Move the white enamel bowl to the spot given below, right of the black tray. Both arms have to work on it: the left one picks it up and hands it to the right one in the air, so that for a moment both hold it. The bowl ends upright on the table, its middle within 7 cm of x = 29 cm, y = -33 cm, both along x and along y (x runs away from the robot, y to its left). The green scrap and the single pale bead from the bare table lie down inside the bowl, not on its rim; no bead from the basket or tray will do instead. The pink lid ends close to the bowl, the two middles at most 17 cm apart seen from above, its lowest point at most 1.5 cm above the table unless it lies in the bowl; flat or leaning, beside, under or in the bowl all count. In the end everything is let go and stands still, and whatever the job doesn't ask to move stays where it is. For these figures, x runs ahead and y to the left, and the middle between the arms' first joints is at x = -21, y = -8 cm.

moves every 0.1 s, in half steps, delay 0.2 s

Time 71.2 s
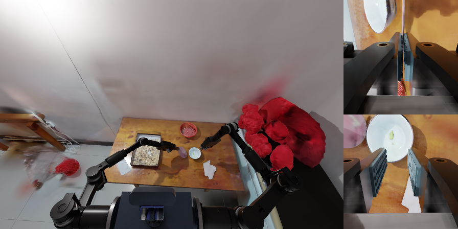C550 R569777386480598510596517523024 L519798395575564515436577495001

L502504498
hold
hold
hold
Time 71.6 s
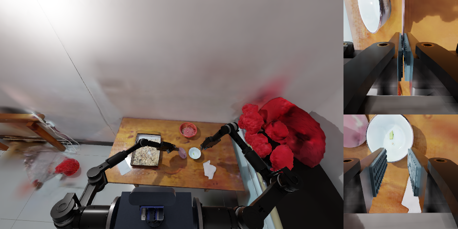C550 R569777386480598510596517523024 L519801395575564515436577494001

L494510499500500500519
L490522500500500500519
L488526498500500500517
L490522500500500500505
L488520500
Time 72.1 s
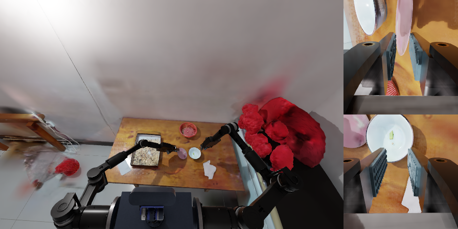C550 R569777386480598510596517523024 L517805395575564515436577495019

L484522498
L484522498
L486520500
L482504499
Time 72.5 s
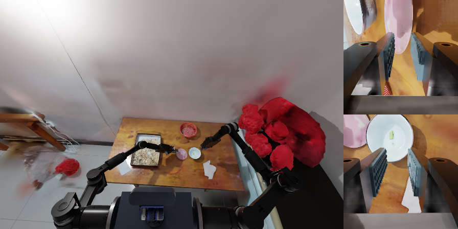C550 R569777386480598510596517523024 L514809394575564514436577495019

L475490498
L474486500
L474486500
L478488499
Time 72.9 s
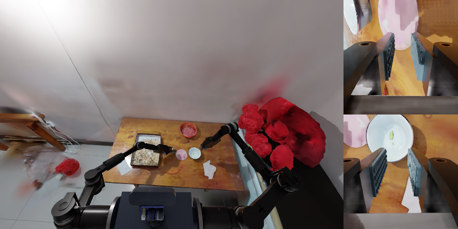C550 R569777386480598510596517523024 L511809394576564514436577495019

L472450500
L463412498
L462410502
L466422501
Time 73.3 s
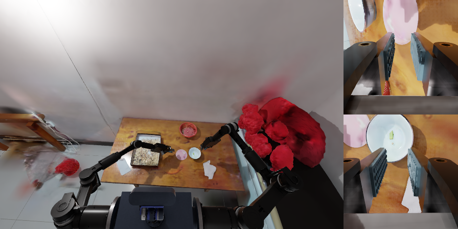C550 R569777386480598510596517523024 L505798393576564514436577495019

L482456501
L492488503
hold
hold
